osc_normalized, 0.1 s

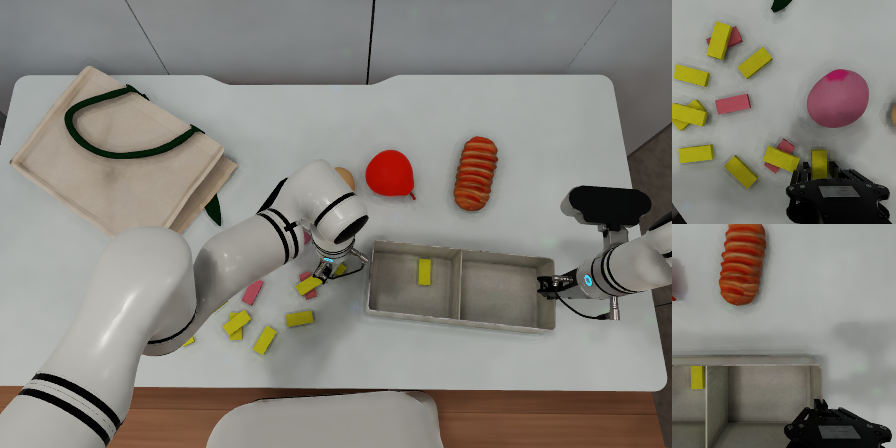R 267 -343 64, 0 0 -100, -12 -99 0, 2. L 329 6 14, 1 1 -100, 82 -58 0, 32. Camera 149 -6 841, 30 1 -96, -1 -100 -1

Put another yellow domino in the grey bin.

[0.000, 0.000, 0.000, 0.000, 0.000, 0.000, 1.00, 0.000, 0.000, 0.000, 0.000, 0.000, 0.000, -0.02]
